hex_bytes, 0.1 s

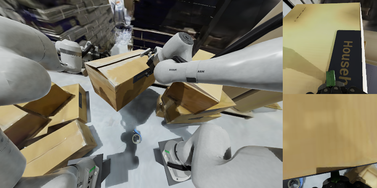R 82 416 462, -29 89 35, 63 -11 77, 0. L -193 425 620, 88 38 30, 28 -90 34, 0. Camera 1163, 8 82 56, 100 -9 0

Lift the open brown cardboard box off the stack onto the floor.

7E379E8958007F2811FFD82A75C7F18208007EAFFD
